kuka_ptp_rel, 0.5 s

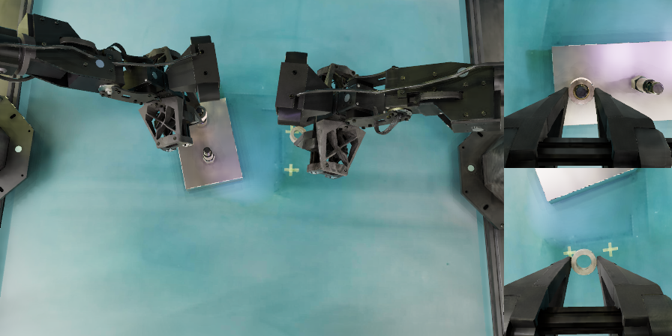R joints -4 -4 33 0 36 1, 25 -83 131, 3 42 -91, 100 -9 -1, 24. L joints 11 1 40 -1 21 1, 73 88 75, 8 -45 -89, -98 -20 1, 24. Camera -181 4 786, 22 -2 -97, 3 -100 3

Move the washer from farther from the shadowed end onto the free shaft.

R: GRIP(12.9)
L: PTP_REL {A1 -0.01, A2 2.61, A3 -0.83, A4 -0.15, A5 -0.15, A6 0.07}
L: GRIP(13.0)
